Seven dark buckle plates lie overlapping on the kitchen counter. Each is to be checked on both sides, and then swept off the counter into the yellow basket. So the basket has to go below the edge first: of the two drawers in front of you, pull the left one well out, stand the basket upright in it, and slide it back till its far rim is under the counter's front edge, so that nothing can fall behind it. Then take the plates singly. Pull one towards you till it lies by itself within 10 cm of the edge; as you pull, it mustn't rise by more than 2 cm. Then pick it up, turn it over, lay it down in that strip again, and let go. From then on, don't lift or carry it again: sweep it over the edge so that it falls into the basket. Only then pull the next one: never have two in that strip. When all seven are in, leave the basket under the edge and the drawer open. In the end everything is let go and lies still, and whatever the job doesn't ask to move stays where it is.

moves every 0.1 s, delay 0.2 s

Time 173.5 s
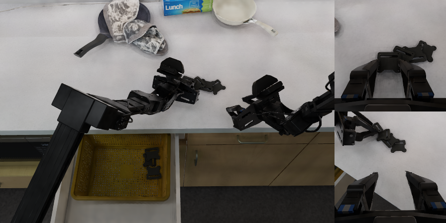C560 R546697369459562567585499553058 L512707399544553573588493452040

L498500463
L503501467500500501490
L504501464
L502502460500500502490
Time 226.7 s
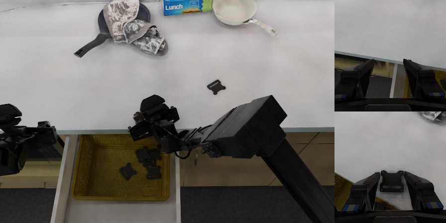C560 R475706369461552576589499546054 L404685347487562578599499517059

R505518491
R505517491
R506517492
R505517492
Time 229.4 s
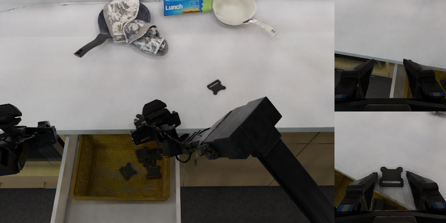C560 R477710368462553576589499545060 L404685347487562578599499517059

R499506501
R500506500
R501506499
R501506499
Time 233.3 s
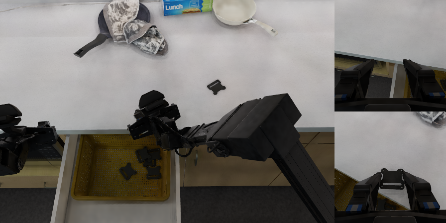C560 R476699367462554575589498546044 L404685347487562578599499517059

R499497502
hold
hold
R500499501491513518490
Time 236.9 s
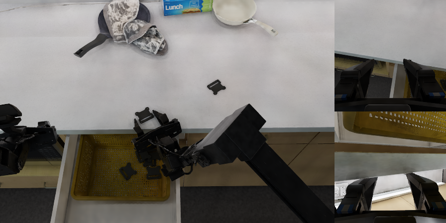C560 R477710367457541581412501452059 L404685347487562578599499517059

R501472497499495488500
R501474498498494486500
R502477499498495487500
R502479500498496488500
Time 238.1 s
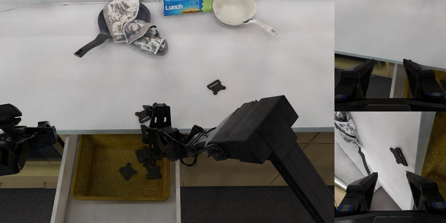C560 R477700362461555573496579439059 L404685347487562578599499517059

R503491505526467453500
R503490506526467453500
R502490506526467453500
R502490506526467453500
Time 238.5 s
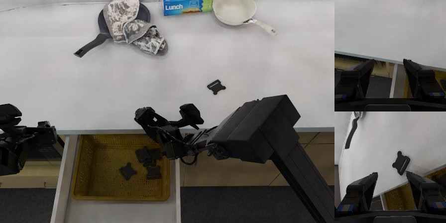C560 R478701362462555574566573480059 L404685347487562578599499517059

R500489506526467454500
R499488506526467454500
R498487507517479472500
R497487505508492490500
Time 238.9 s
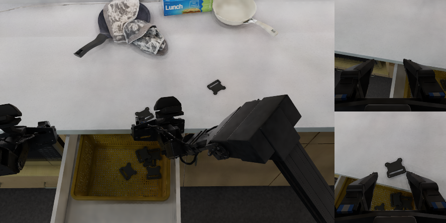C560 R479702362463555574593518533059 L404685347487562578599499517059

R497487505503499500500
R496486506
R496486506
R496487505
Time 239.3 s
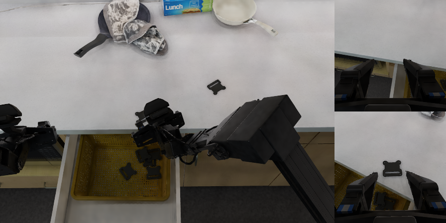C560 R479702362463555575589498546059 L404685347487562578599499517059

R498490504
R499494503
R499496502
R500498502
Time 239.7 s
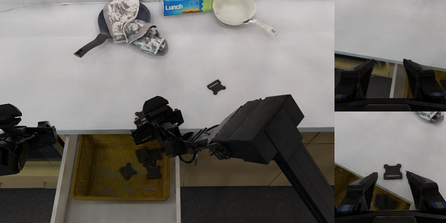C560 R478699363462554575589499546059 L404685347487562578599499517059

hold
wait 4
R500503507498503499492
R499507513496506499492
R497514524493511498474
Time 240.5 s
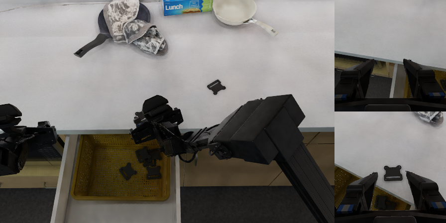C560 R478698364462553576589499545058 L404685347487562578599499517059

R498523530490515497478
R501525522490513498487
R502526523489514499480
R501528528489516498481
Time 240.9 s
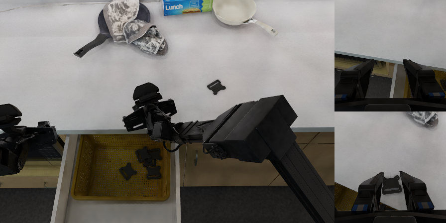C560 R475698373472558577593498536033 L404685347487562578599499517059

R502529521490513500487
R502529511493510502500
R504526503496505501500
R503523499498502500500
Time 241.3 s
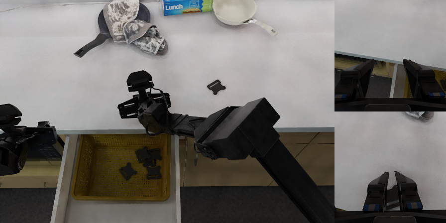C560 R474704381484565574597498522013 L404685347487562578599499517059

R503519495
R503515491
R500512481
R499513470
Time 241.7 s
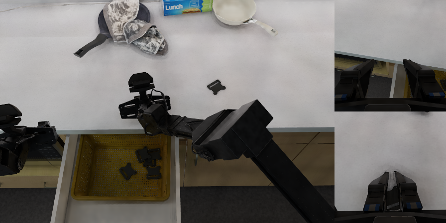C560 R475708382486566574598500519012 L404685347487562578599499517059

R494509464
R490505461
R490505459498497499500
R492505459498498499500
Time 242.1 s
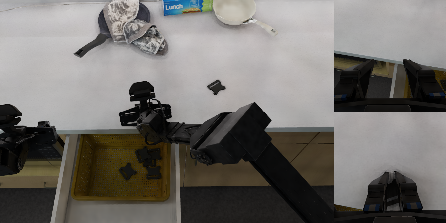C560 R475710375487566574598500517012 L404685347487562578599499517059

R492504460
R493504461
R494501464
R495496468
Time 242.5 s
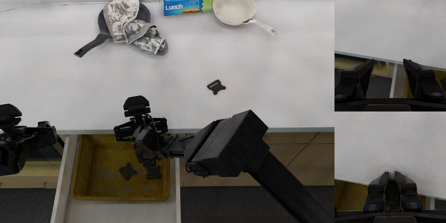C560 R472710363487566574598500518012 L404685347487562578599499517059

R497488479
R499481489
R515487502500498499505
R530495510500496499505
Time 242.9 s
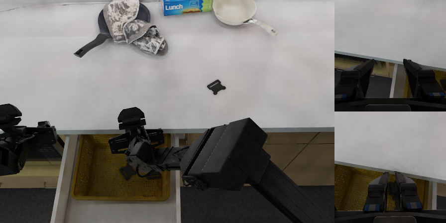C560 R470707354486567573598500519012 L404685347487562578599499517059

R534501512500495499500
R539503516500495499508
R539503514500494499507
R539503513500493499505
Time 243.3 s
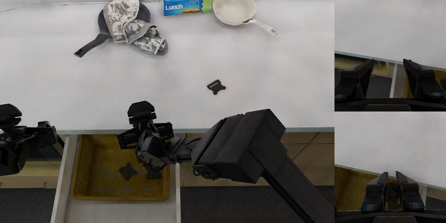C560 R477704357483566573597500523018 L404685347487562578599499517059

R541503515500493499508
R542504515500492499508
R541504514500492499505
R541504513500492498508
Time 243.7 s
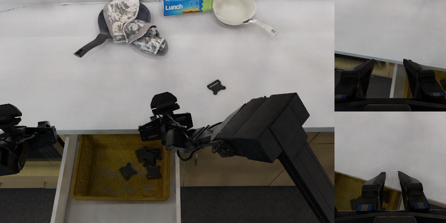C560 R490703364477565573595500530028 L404685347487562578599499517059

R541505512500493498507
R540505512500493499500
R541504513500494499508
R542504513499493499508
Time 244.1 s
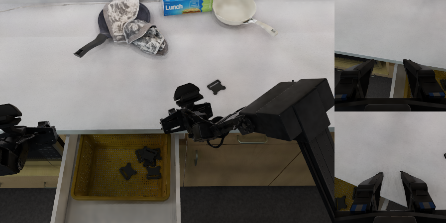C560 R501703369472564572593500537036 L404685347487562578599499517059

R541504512499494499505
R541504512499494499508
R541505511500493499507
R539505511500493500505
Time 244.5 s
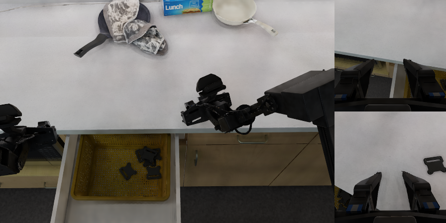C560 R516703377466563570590499544045 L404685347487562578599499517059

R538505511500494500508
R533505511499495500507
R527507508499495500500
R522508506499496500500
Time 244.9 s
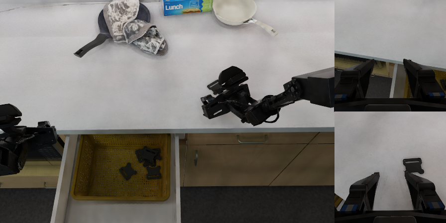C560 R530702382461561568586498551054 L404685347487562578599499517059

R519511502498497499500
R512512498
R510513497497499500500
R509514497497499500500
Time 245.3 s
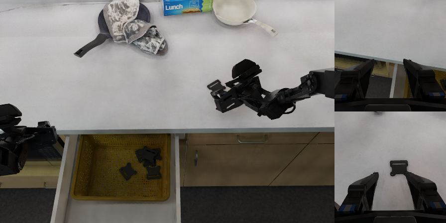C560 R537700386458560568584497555056 L404685347487562578599499517059

R511513498
R512513498
R511513498497500501500
R510513498497500501500
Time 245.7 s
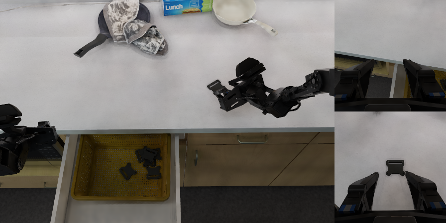C560 R539700387457560567582497556056 L404685347487562578599499517059

R509513497497500500500
R506513495497500500500
R503513495497501501500
R502513495497501501500
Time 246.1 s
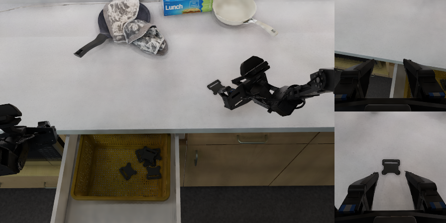C560 R542700389456560567582497557056 L404685347487562578599499517059

R503513494497501501500
R503513494497501500500
R503510495
R502506497
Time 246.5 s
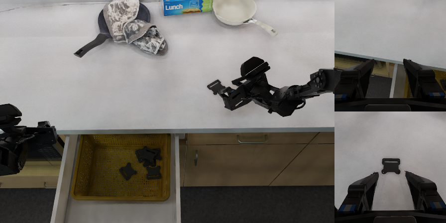C560 R542702388455560566582497558056 L404685347487562578599499517059

R501504498
R501502499
hold
hold
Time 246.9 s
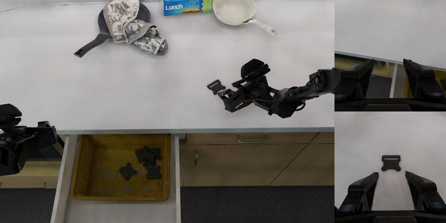C560 R542703387456561565582498557056 L404685347487562578599499517059

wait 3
R490504510499500500508
R480508521500500500508
R478507521500500500505
R479508515
R485508512
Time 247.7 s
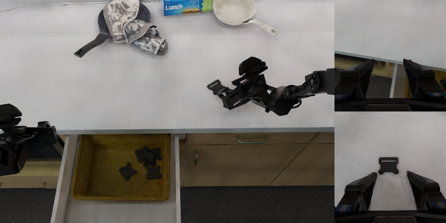C560 R541706391457562566583499556063 L404685347487562578599499517059

R492510509
R494511505
R495509502
R495507500
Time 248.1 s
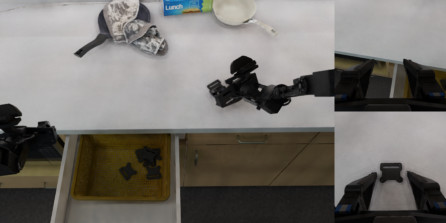C560 R537710395457563565583499556063 L404685347487562578599499517059

R496507498
R496507497
R496506497
R496505496
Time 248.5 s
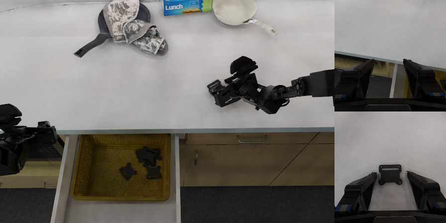C560 R537710396457561566583499555063 L404685347487562578599499517059

R496505496500498499468
R496505496500498499468
R498506496499499499479
R501506497499500499493
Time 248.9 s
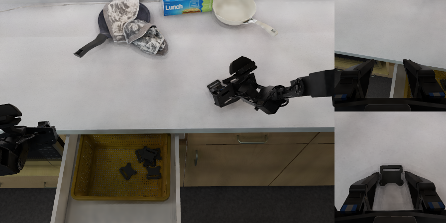C560 R536710396456560566583499556046 L404685347487562578599499517059

R501505497499500499493
R501505497499500499493
R500498498
R500492498
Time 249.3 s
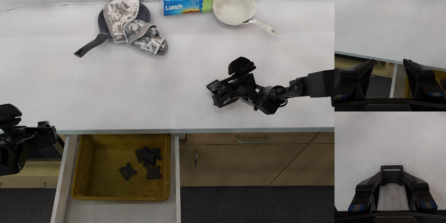C560 R535710396456560566583499556039 L404685347487562578599499517059

R499490498499500499486
R497489497
R488490494
R481491493501500501490
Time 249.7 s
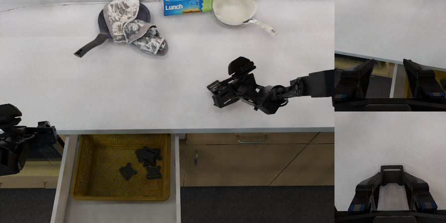C560 R536710395457562565583499556039 L404685347487562578599499517059

R467491489502501501490
R457491485503501502490
R456491485503500502490
R455490485503500502490
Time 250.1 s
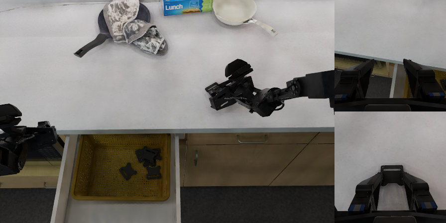C560 R532710392459562567584498554039 L404685347487562578599499517059

R457491485503501502490
R462491487502501502490
R460491485502501502490
R459491485503502502490
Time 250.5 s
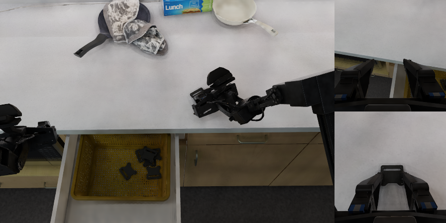C560 R519710387459560568585498553039 L404685347487562578599499517059

R463491487503502503490
R460491486503501503490
R461493486503502503490
R466494487503502502490
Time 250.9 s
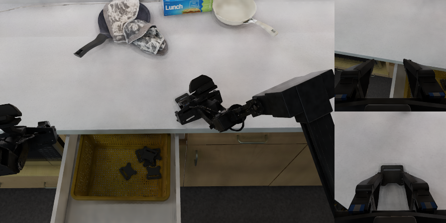C560 R507709381460559570586498551039 L404685347487562578599499517059

R462494485503501502490
R460493487503502502490
R464493490503502503490
R462493488503502503490
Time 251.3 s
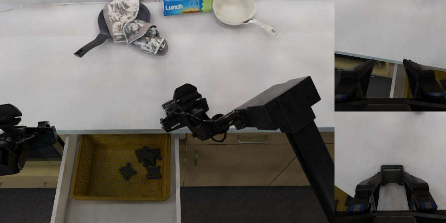C560 R497710376461558572587498549039 L404685347487562578599499517059

R463493489503502503490
R465493490503501502490
R472492492503500502490
R477492494502501502490
